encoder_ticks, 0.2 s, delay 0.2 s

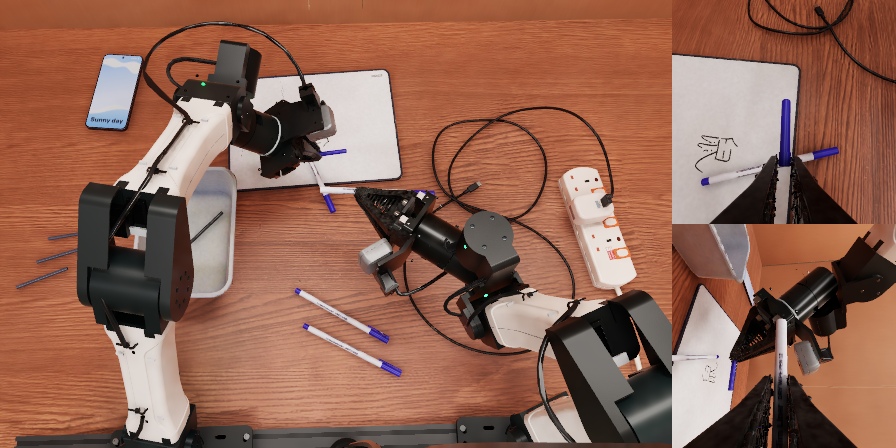R joints 23 92 21 67 -32 -89, 322 -22 175, 60 80 -5, 7 1 100, 8. L joints -12 123 94 -45 39 66, 432 48 98, 8 -67 -74, -99 -12 0, 7. Camera 7 24 905, 35 -1 -93, -3 -100 0
2312,3094,2290,2806,1689,1039,8,1911,3443,3115,1538,2493,2795,7

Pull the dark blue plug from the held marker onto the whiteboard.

2312,3094,2290,2806,1689,1039,2,1876,3585,3251,1576,2482,2726,1
